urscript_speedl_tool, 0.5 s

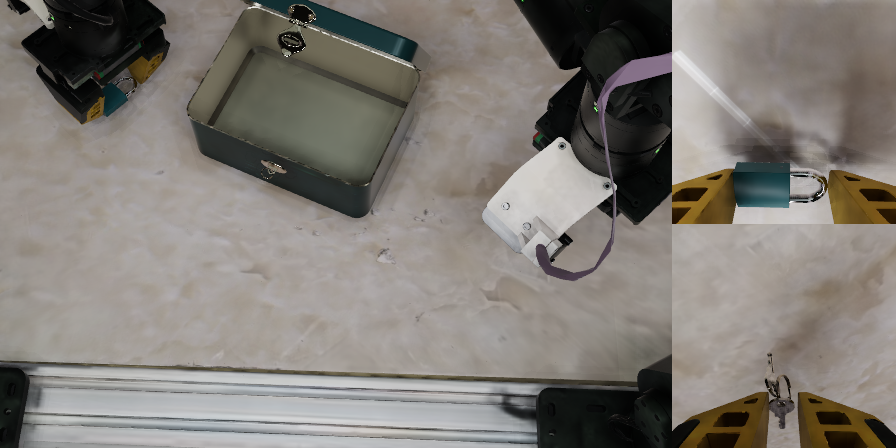R 202 606 280, 16 98 14, -67 1 74, 12. L -200 687 405, -3 100 -5, 69 6 73, 43. Camera 709, 0 93 37, 100 0 0

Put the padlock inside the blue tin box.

speedl(in_tool([0.000, 0.000, 0.000, 0.00, 0.00, 0.00]), a=5) # right
rq_move(255) # right
speedl(in_tool([-0.001, 0.001, -0.008, -0.02, 0.01, 0.00]), a=5) # left
rq_move(255) # left
